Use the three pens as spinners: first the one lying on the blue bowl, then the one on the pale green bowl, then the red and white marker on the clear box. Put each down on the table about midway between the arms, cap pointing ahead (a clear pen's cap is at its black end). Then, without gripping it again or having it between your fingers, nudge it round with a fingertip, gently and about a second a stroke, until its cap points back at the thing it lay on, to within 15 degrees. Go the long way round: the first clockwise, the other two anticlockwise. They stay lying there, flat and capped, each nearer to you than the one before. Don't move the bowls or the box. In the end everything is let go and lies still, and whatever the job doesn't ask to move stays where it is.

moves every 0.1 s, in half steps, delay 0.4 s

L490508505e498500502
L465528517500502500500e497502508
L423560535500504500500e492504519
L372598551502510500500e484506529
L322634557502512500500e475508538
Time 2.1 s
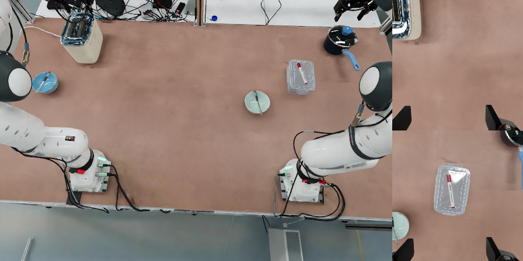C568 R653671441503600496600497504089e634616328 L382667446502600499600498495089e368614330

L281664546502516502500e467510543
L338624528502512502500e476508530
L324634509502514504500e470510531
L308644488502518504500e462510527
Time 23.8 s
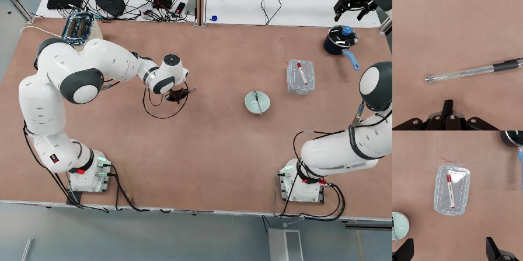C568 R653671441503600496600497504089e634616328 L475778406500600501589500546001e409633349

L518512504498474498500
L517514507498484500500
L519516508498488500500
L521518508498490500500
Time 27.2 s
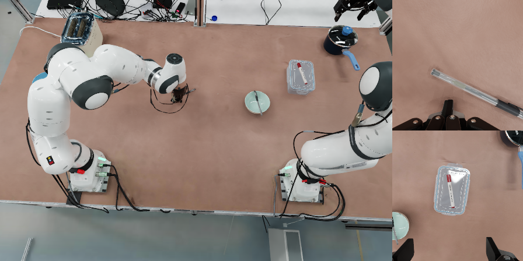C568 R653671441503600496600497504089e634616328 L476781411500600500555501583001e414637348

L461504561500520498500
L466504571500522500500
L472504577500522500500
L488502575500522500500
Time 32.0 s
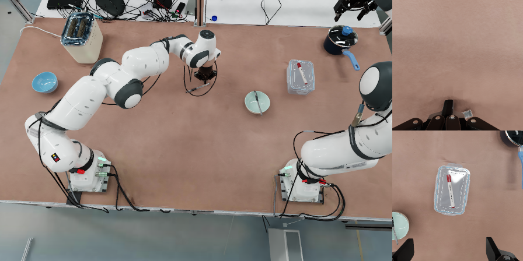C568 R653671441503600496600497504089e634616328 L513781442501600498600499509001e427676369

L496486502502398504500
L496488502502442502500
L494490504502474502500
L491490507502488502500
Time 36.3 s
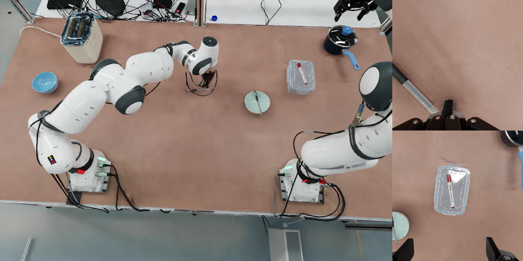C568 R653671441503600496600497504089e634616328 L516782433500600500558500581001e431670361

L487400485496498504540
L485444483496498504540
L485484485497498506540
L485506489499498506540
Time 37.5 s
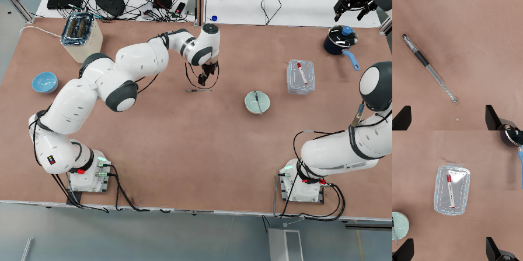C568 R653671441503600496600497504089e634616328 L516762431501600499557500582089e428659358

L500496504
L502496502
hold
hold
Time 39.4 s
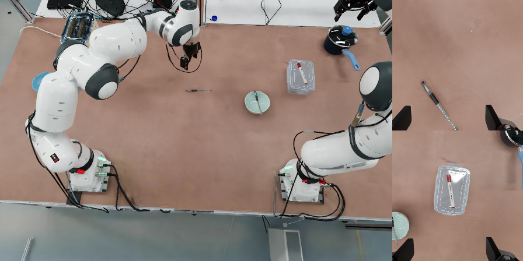C568 R653671441503600496600497504089e634616328 L484740447500600499552500585089e409640357

L284452388504512498500e359420347
L306470388506512498500e379442344
L335484393508512497500e401460350
L366496407508510497500e424476364
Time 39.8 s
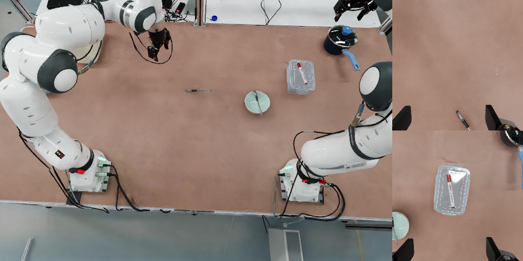C568 R653671441503600496600497504089e634616328 L447725441500600496552503585089e388623346

L400502426510510497500e444488386
L436504449510510497500e465494417
L468504475510508497500e482498447
L489504493508508497500
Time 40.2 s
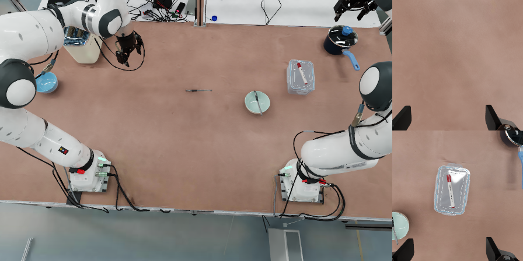C568 R653671441503600496600497504089e634616328 L419720426499600496554504584089e372614328

L498502504508508497500
L501502508508508497500
L501502510508508497500
L499502510508508497500
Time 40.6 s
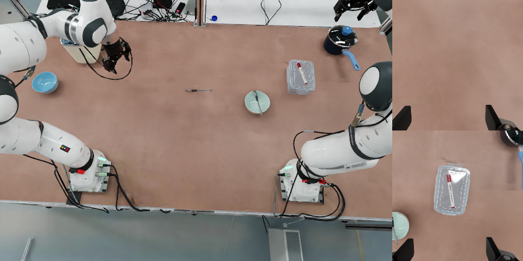C568 R653671441503600496600497504089e634616328 L411721419499600497554503584089e367613318

L499500506506506498500
hold
hold
L500496498
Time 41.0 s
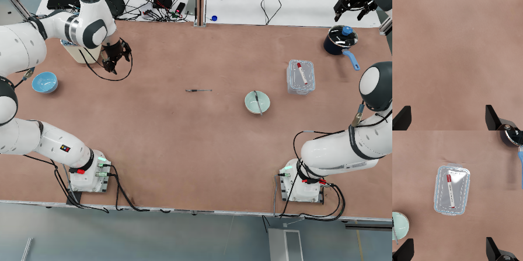C568 R653671441503600496600497504089e634616328 L411721420499600498556502583089e367613317

L502496498
hold
hold
hold
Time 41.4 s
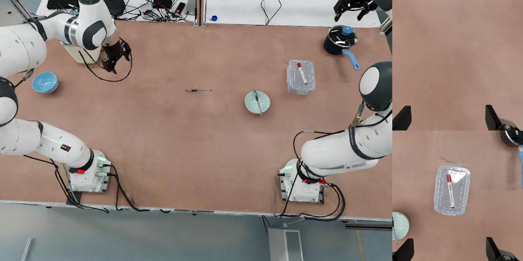C568 R653671441503600496600497504089e634616328 L411721420499600500557500582089e367613316

hold
hold
R494506500e500500498
R476522504e496498496
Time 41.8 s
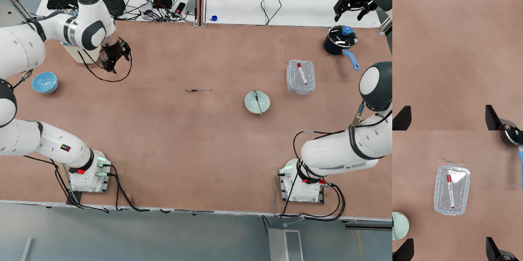C568 R653671441503600495600497504089e633616328 L411721420500600501558500582089e367613316

R448548506500498500500e493498491
R412582509502496502500e489496485
R378616504e484494475
R351642488502496504500e483492465
R330660464504496504500e482490455
R322670437504496506500e485488443
R321672405504498506500e488486433
R329670376504498506500e494486424
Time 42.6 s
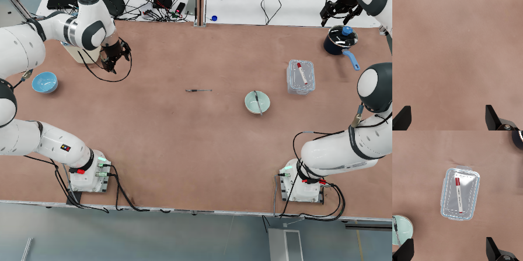C568 R639684445503600496600497507089e631616327 L411721420500600501558500582089e367613316

R345664352506498505500e499486420
R364656337506498505500e505488417
R387644327506500505500e509488419
R411626327504500506500e514490425
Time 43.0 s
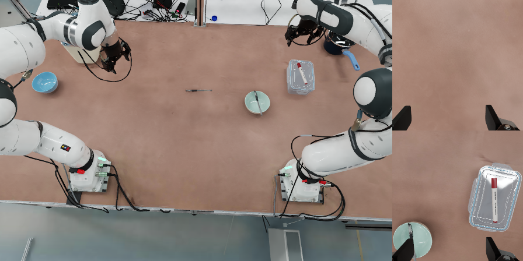C568 R611712438503600496599498510089e628615325 L411721420500600501558500582089e367613316

R436606337504500506500e516492428
R458582357506502505500e519494436
R474558384506502503500e521494442
R487532415504502504500e520496450
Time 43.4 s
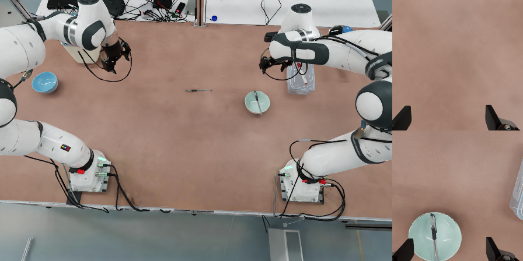C568 R591737417502600497599498512089e626614319 L411721420500600500557500582089e367613316

R494510446504502504500e519496458
R497494468504502504500
R498488480504504504500
R499488482504504504500
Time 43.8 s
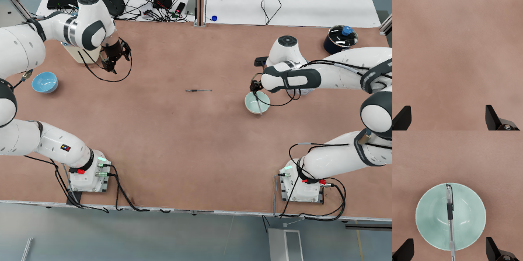C568 R585750399502600498599498513089e627614315 L411721420500600500557500582089e367613316

R499490482504502504500
R499490482
R499492482
R499492486
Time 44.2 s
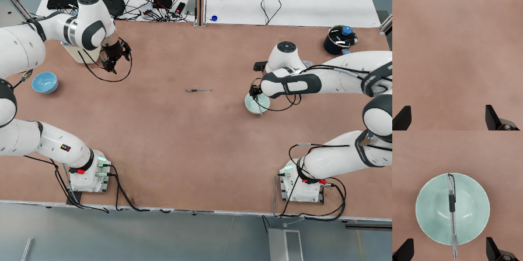C568 R585751398502600498599499513089e627614313 L411721420500600500557500582089e367613316

R497494490
R498498496
hold
R498504504
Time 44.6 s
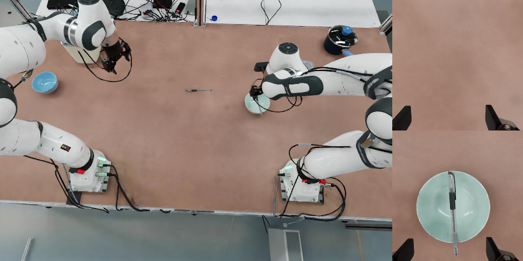C568 R585750396500600500599500512089e628613311 L411721420500600500557500582089e367613316

R498504504
R498504504
R498504504
R498504504
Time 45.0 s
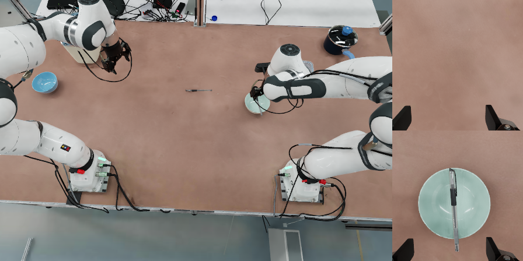C568 R585749395500600500599500512089e629613309 L411721420500600500557500582089e367613316

R498504504
R498504504
R498504504
R499526512498498500460
R500550520498496500460
R500572524498494500460
R504588526498492498467
R506588524496492498483
R508582521496492498490
R506564520498492500500
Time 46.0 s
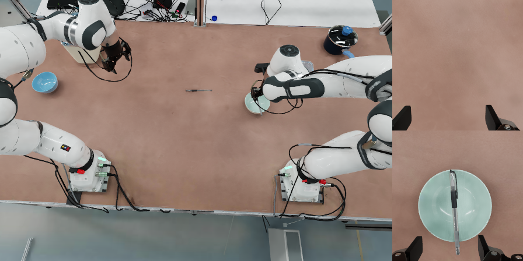C568 R584753396499600501599500512056e627614313 L411721420500600500557500582089e367613316

R505548518498494500500
R505528516
R507514513
R507506513
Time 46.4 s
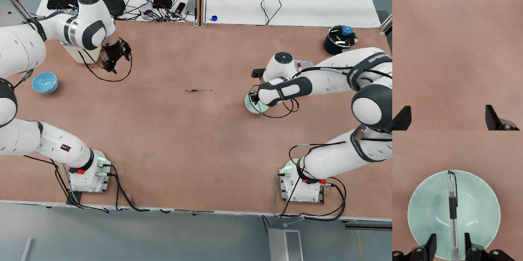C568 R584765397500600500599500514039e622615323 L411721420500600500557500582089e367613316

R507504513
R507504511
R507506511
R507506511500494500462
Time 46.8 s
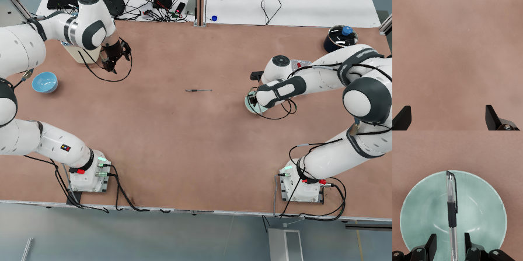C568 R584768398500600500599500514039e620616327 L411721420500600500557500582089e367613316

R507506511500494500462
R507508511500494500463
R509508509500494500480
R507508509500496500492
R507508507498498500492
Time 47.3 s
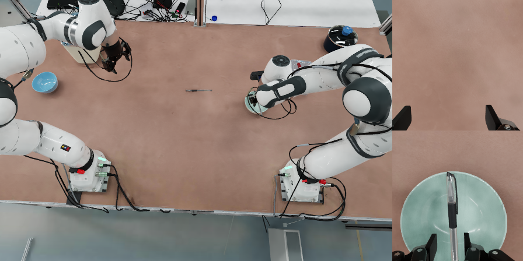C568 R584768398500600500599500514021e620617328 L411721420500600500557500582089e367613316

R504506504498500500492
R504506502
R502484500
R502460500
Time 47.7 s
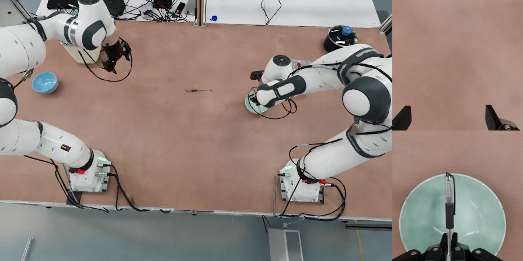C568 R585768399500600500599500516009e620617328 L411721420500600500557500582089e367613316

R502436498
R502416496
R503398490
R505386486
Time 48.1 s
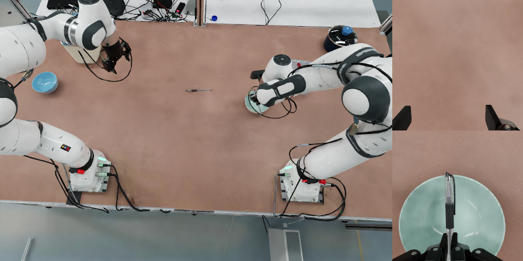C568 R585768400499600500599501516009e620617328 L411721420500600500557500582089e367613316

R508406481
R512430479
R514454479
R514470479
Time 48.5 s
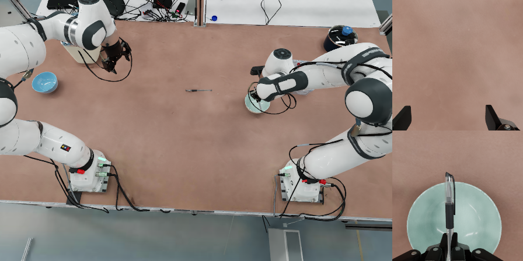C568 R584761402499600499599501516009e622616325 L411721420500600500557500582089e367613316

R514476477
R514476477
R512474481
R509474489
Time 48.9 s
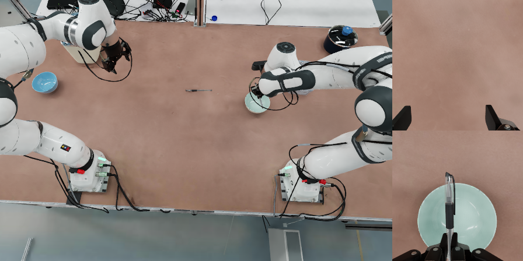C568 R583755402498600499599502516009e624614319 L411721420500600500557500582089e367613316

R508476495
R504482500
R502490502
hold
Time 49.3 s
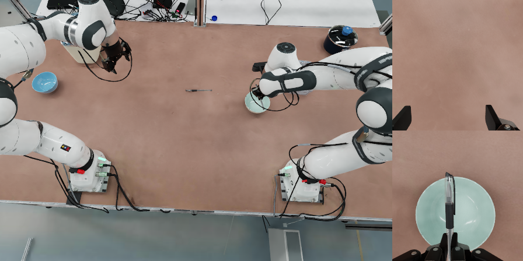C568 R584754399499600498599501516009e625614318 L411721420500600500557500582089e367613316

R496504504
R496506504
R496506504
R496506504
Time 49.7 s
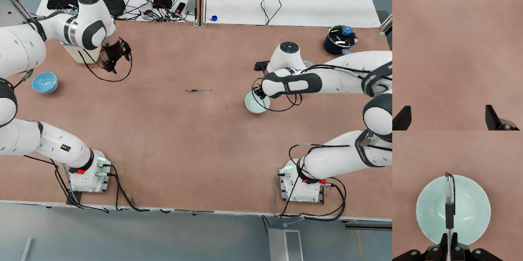C568 R585751399499600500599501516009e627614314 L411721420500600500557500582089e367613316

R496506504
R498506504
R498506504
R498506504
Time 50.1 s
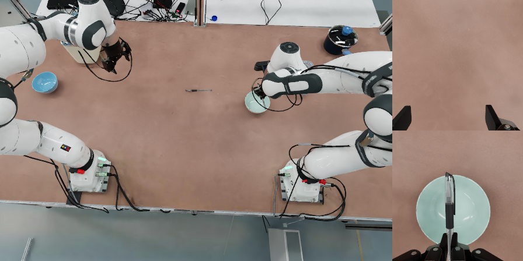C568 R585751399499600500599501516009e627614314 L411721420500600500557500582089e367613316

R498506504
R498506504
R487504507e493502513
R457506512502502500492e482504526
R413512513502504500492e465508543
R358522510502508500492e443514565
R309536500502510500492e418524581
R270552485500512500492e395534591
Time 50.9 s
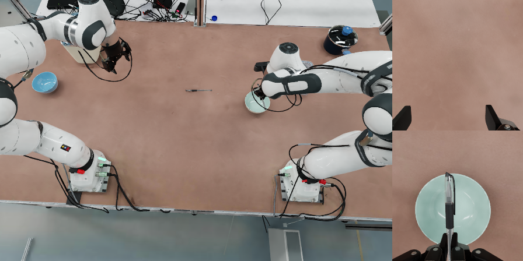C568 R585752399500600499599500515009e626614316 L411721420500600500557500582089e367613316

R248566463500512500492e373548587
R242578441500512500492e358558574
R253586422500514500492e350566553
R278586410500514502492e356570532
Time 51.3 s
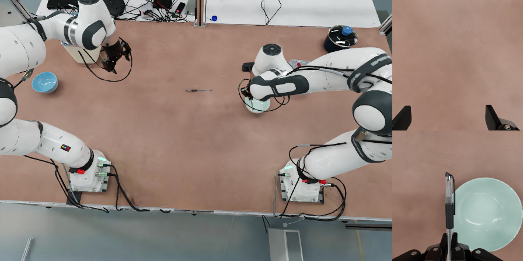C568 R562755397501600500600499510009e617616322 L411721420500600500557500582089e367613316

R310578411502512502492e373568515
R351564424502510502492e398558501
R400542450502508502492e429542496
R442518483504504502492e461524495
